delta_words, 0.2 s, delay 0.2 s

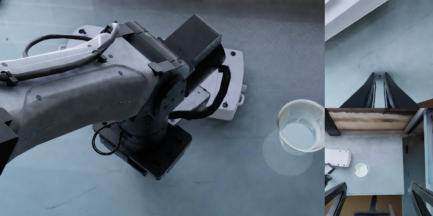R 292 411 263, 3 88 48, 100 0 -7, 98. L -8 705 248, -1 100 -1, 78 0 -62, 16. Camera 719, 2 91 41, 100 -3 0

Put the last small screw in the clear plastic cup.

R right 0 open 1 L left 4 down 5 near 3 tipnear 1 tipleft 1 close 12
